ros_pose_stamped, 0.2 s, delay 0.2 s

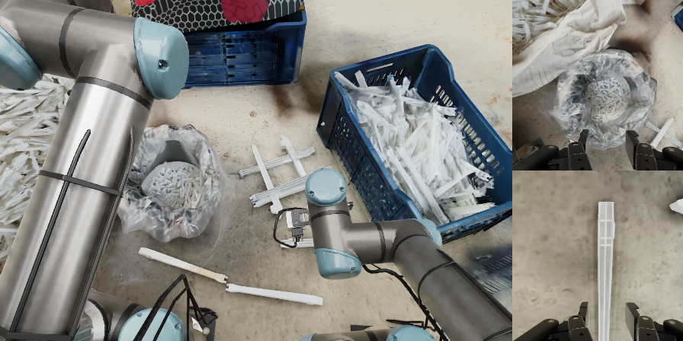R 277 -115 44, 2 -17 -98, 99 12 0, 44. L 373 300 413, 0 0 -100, 83 -56 0, 44. Camera -31 46 963, 47 3 -88, 6 -100 0
right_pose: {position: {x: 0.2772, y: -0.1152, z: 0.0438}, orientation: {x: 0.661, y: 0.746, z: -0.059, w: 0.065}}
right_gripper: {position: 0.0442}
left_pose: {position: {x: 0.3733, y: 0.3001, z: 0.4127}, orientation: {x: 0.883, y: 0.469, z: 0.001, w: 0.002}}
left_gripper: {position: 0.0439}

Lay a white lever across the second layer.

right_pose: {position: {x: 0.2759, y: -0.1175, z: 0.0210}, orientation: {x: 0.663, y: 0.744, z: -0.060, w: 0.064}}
left_pose: {position: {x: 0.3734, y: 0.3000, z: 0.4127}, orientation: {x: 0.883, y: 0.469, z: 0.001, w: 0.002}}
left_gripper: {position: 0.0435}
